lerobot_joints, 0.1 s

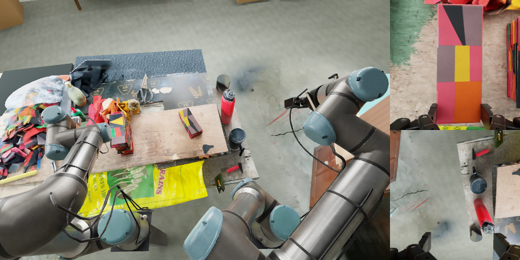R joints 44 -127 111 -94 -71 -41, 371 -366 424, 46 0 -89, 1 100 1, 88. L joints 105 -92 128 -126 -90 185, 357 536 109, 0 0 -100, 16 -99 0, 63. Camera -83 24 1046, 50 -1 -86, -2 -100 0
{"right_j1.pos": 44.4, "right_j2.pos": -126.5, "right_j3.pos": 110.7, "right_j4.pos": -94.1, "right_j5.pos": -70.7, "right_j6.pos": -40.9, "right_grip.pos": 100, "left_j1.pos": 104.5, "left_j2.pos": -92.3, "left_j3.pos": 127.8, "left_j4.pos": -125.8, "left_j5.pos": -89.9, "left_j6.pos": 185.3, "left_grip.pos": 72}

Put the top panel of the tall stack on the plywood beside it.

{"right_j1.pos": 44.4, "right_j2.pos": -126.5, "right_j3.pos": 110.7, "right_j4.pos": -94.1, "right_j5.pos": -70.7, "right_j6.pos": -40.9, "right_grip.pos": 100, "left_j1.pos": 105.1, "left_j2.pos": -82.2, "left_j3.pos": 133.8, "left_j4.pos": -141.8, "left_j5.pos": -89.9, "left_j6.pos": 186.3, "left_grip.pos": 34}
